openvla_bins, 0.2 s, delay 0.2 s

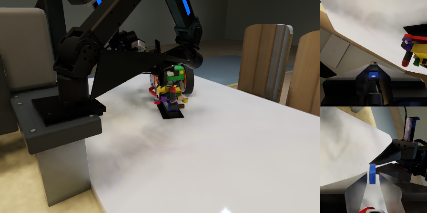R -65 -137 862, -81 22 55, -9 -96 25, 18. L -100 -130 892, 47 73 -49, 58 16 80, 14. Camera 383, 0 -93 -37

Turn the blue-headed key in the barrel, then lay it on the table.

124 129 131 128 128 128 55 128 128 128 128 128 128 0
